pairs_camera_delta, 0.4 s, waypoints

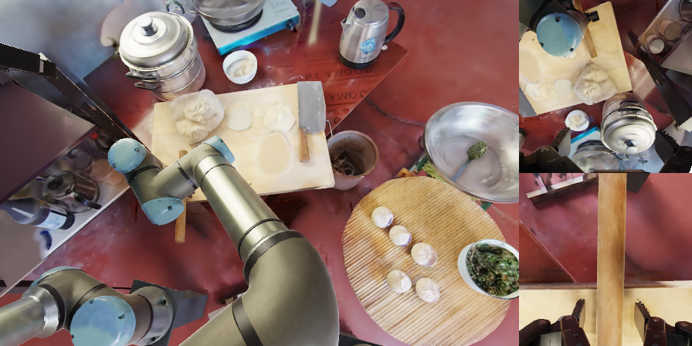R -250 68 871, 10 34 93, -99 9 7, 55. L -379 -174 454, 19 -11 98, -97 -17 17, 87. Camera 852, -12 -37 -92

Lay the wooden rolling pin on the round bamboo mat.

R: position x=+0 y=+1 z=+3 rotation rx=+0.1 ry=+0.1 rz=-0.1 grip=-55 | L: position x=+0 y=+0 z=+0 grip=+1
